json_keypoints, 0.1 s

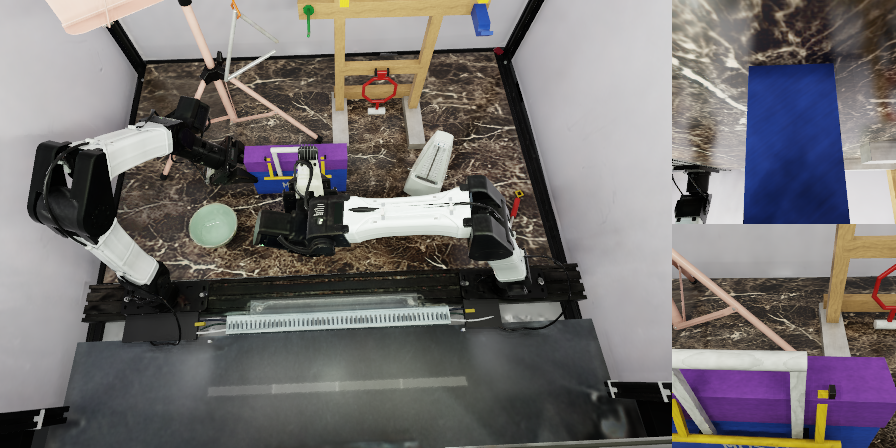R 200 42 217, 94 4 -33, 3 -100 -4, 32. L 292 189 82, -2 -74 -68, 100 -3 0, 41. Camera -189 -3 878, 38 -1 -92, -4 -100 -1
{"right": {"points": [86.4, 37.2, 256.4, 199.0, 67.9, 218.2, 200.3, 15.7, 215.9]}, "left": {"points": [293.9, 277.7, 163.7, 322.4, 188.6, 82.5, 261.3, 190.3, 82.2]}}

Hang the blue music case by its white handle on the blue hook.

{"right": {"points": [92.9, 37.4, 247.1, 206.6, 64.8, 209.2, 207.0, 11.3, 209.4]}, "left": {"points": [293.8, 277.6, 163.7, 301.7, 189.1, 82.5, 281.7, 189.7, 82.4]}}
